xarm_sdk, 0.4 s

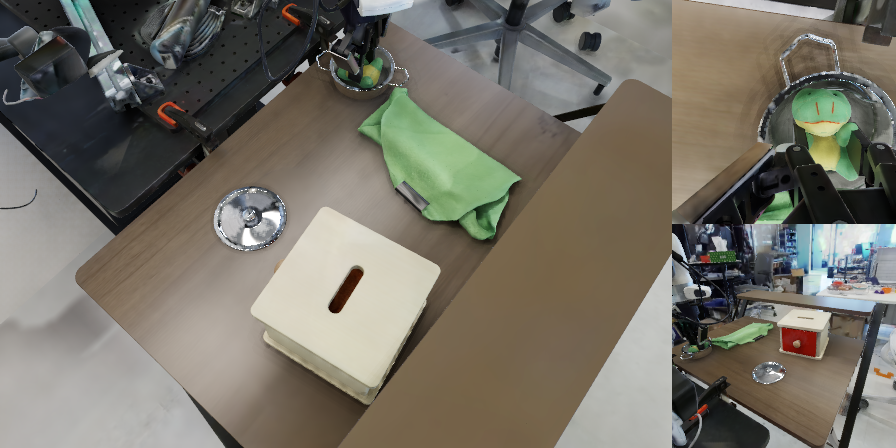R 429 128 29, 0 0 -100, -20 98 0, 33. Camera 785 -318 629, -30 33 -89, 73 68 0
arm.set_servo_cartesian([428.9, 127.6, 28.5, 179.9, -0.1, -168.7])
arm.set_gripper_position(319)

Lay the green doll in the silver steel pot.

arm.set_servo_cartesian([428.9, 127.7, 28.5, 179.9, -0.1, -168.8])
arm.set_gripper_position(468)
